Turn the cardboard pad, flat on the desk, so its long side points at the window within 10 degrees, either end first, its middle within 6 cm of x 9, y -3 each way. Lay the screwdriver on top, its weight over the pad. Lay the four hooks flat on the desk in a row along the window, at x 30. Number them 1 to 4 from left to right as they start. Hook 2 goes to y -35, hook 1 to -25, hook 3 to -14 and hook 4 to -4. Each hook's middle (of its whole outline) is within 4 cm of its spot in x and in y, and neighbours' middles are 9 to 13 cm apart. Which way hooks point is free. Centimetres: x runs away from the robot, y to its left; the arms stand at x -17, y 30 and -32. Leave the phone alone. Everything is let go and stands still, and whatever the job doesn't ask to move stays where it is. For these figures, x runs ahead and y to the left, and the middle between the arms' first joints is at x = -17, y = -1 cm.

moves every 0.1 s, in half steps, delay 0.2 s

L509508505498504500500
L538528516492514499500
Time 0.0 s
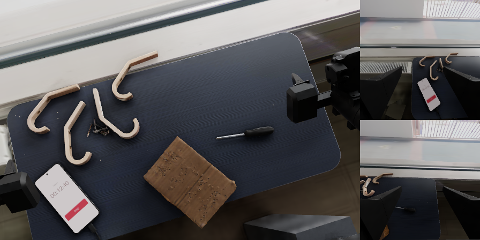C576 R563656314477565573595500530086 L419657269481564575597499525086

L578558530484528498500
L616586533478540499500
L648606526472550500500
L669618507467556503500
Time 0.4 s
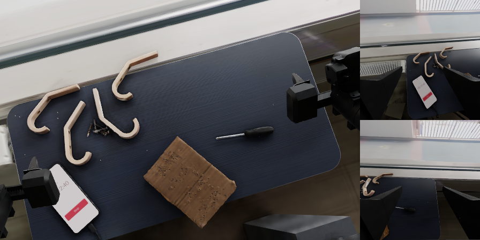C576 R563656314477565573595500530086 L433667273494571570600500508086

L681626482467562507500
L678626456468562509500
L664620433470560512500
L639608420472554512500
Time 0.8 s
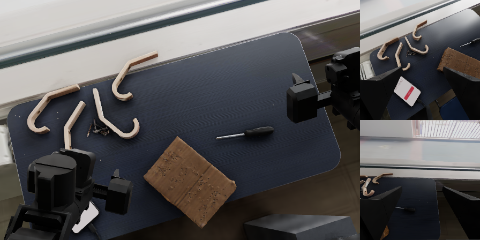C576 R563656314477565573595500530086 L463688271515584553596501472086

L609590419476546511500
L577568433482536510500
L543540458491522507500
L515516484497508504500
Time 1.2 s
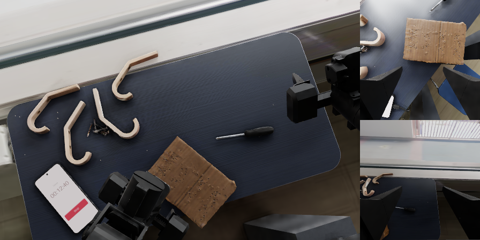C576 R563656314477565573595500530086 L490709254523593528578499438086

L501504496
hold
hold
hold
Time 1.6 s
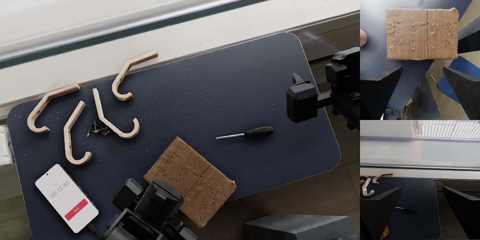C576 R563656314477565573595500530086 L492711252523594525576499434086

hold
R486516496496494497500
R450558480488474488500
R408612454475450478500
R381652420468430469500
R380670385465418466500
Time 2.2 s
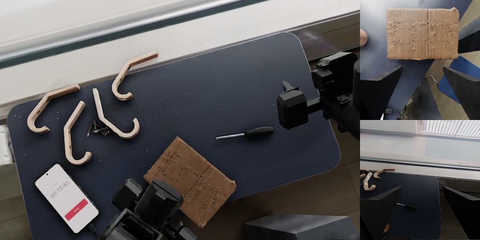C576 R554667309471573563589496545086 L492711252523594525576499435086

R399668362465414464500
R428648356468420469500
R458614374475436476500
R483568421486460486500
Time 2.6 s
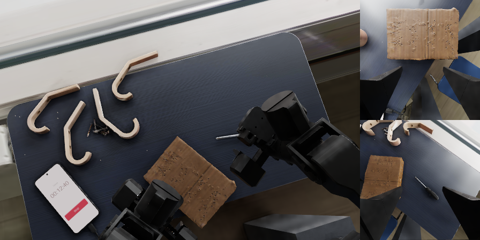C576 R535696287465589528554495584086 L492711252523594526576499435086

R495526469495484495500
R499504494
hold
hold
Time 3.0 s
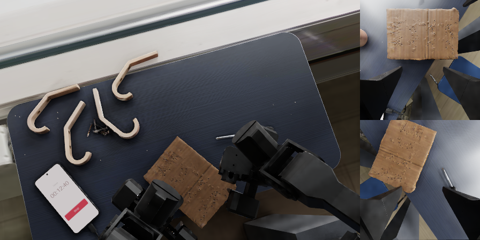C576 R532708273468594511532500595086 L492711252523594526576499435086

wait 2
R498506502500500500460 L500504502
R499512504500500500460 L501504504
R500518502500498498460 L499506504
R502516502500498498460 L499506506
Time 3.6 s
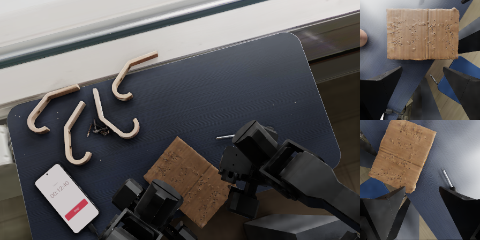C576 R532709273468594511532500595050 L492712252523594526576499435086

R500516502500500500471 L499506506
R502516502500500500484 L501506506
R500518502 L500510502
R500520502 L500512502
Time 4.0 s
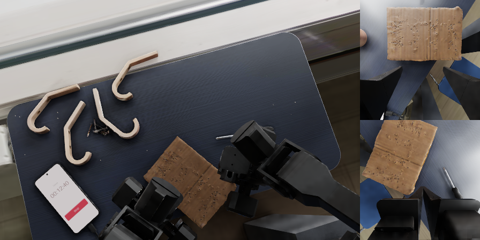C576 R532712273469594511532499595000 L492713253523594526576499435086

R500524502 L500518502
R500526500 L500524502
R495524493 L503524505
R488522488 L509520509
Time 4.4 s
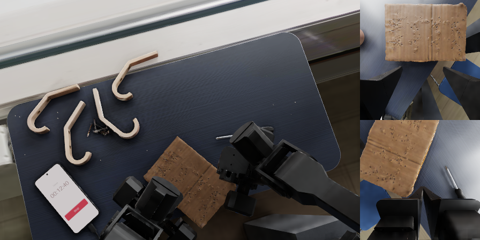C576 R532717274469594511532499595000 L492716254523594526576499435086

R489514480 L504514515500506500500
R494508475 L500508516500514500500
R494502473 L489502517502522502500
R492502473 L485502516502528502500
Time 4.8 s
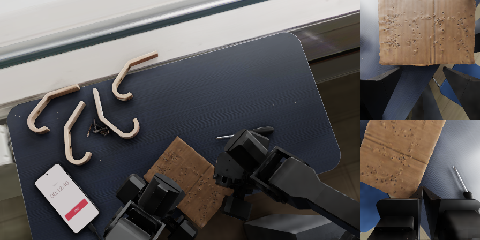C576 R530720271469594511531500595000 L493720255523594525574499433086

R490502470 L483500518502530500500
R488500470 L485498520502532500500
R486500472 L485496522502530500500
R484500473 L486496524502530500500
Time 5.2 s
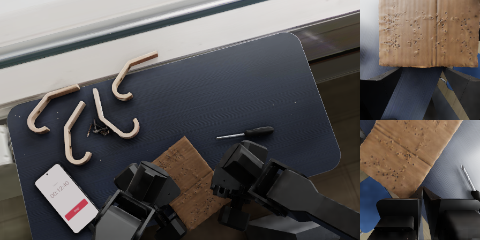C576 R529720266469594512532499595000 L489720259527594520560500420086

R484502473 L489498523502530500500
R482500473 L489498523502532500500
R485500480 L491496521500528500500
R486500484 L493496521500526500500
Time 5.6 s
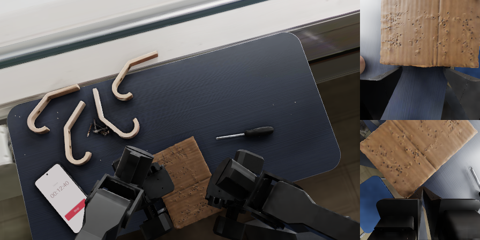C576 R526720261470595512532498595000 L486720263530594514542500409086

R491498493 L498498516500520500500
R495500495 L498498512502514500500
R500498500 L497498508500508500500
R506494501 L497498504
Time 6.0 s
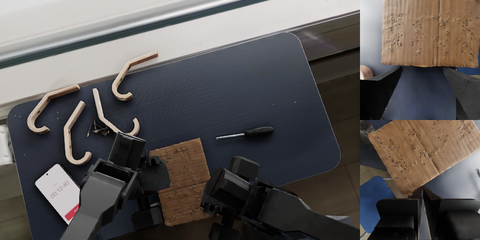C576 R524720258469594511531499595000 L485720267533594509526500403086

R506486501 L498494502
R506482501 L494492501
R504484501 L496492499
R502482500 L496486499
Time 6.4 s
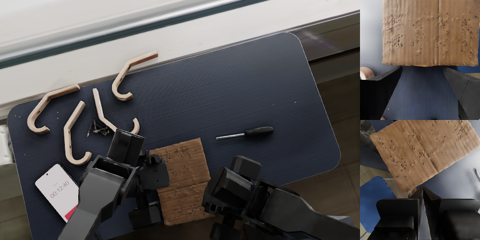C576 R525717258469594512532499595000 L484719267533594507524499403086

R502478500 L494478499
R500472500500500500540 L496472499
R500470500500500500540 L498470500
R500470500500500500536 L500472500
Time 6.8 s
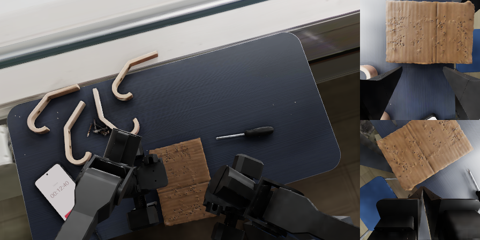C576 R525714258469594512532499595004 L483716267533594507524499403086

R502472500500500500514 L500472500
R502484498 L500482500
R500494500 L500492500
R500502500
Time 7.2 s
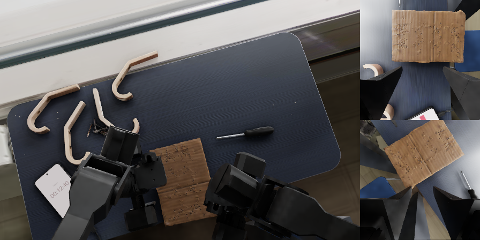C576 R525708258469594512532499595045 L483711267533594508524499403086

hold
L486498524502490498500
L446496579505462493500
L384496640510430489500
L327496672512408486500
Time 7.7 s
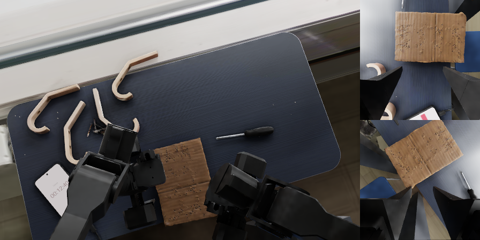C576 R525708258469594512532499595045 L481711270534594510529500404086

L292498663513404484500
L298500624513416484500
L358500572510444489500
L441500528505478495500
